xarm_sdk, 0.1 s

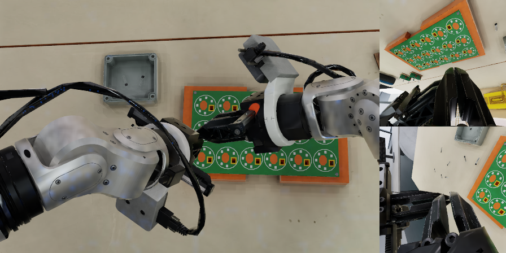R 310 17 126, 1 86 -51, 56 -43 -71, 8. L 296 31 120, 31 -30 -90, 55 83 -8, 2. Camera 163 -12 690, 26 9 -96, 1 -100 -8
right.set_servo_cartesian([310.3, 16.8, 126.2, -125.7, -29.4, 18.7])
right.set_gripper_position(83)
left.set_servo_cartesian([295.9, 31.3, 120.0, -174.9, 25.1, 148.6])
left.set_gripper_position(19)

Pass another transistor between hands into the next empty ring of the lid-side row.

right.set_servo_cartesian([309.6, 15.9, 124.5, -125.9, -29.2, 18.7])
right.set_gripper_position(86)
left.set_servo_cartesian([296.0, 31.3, 120.1, -174.9, 25.0, 148.6])
left.set_gripper_position(0)
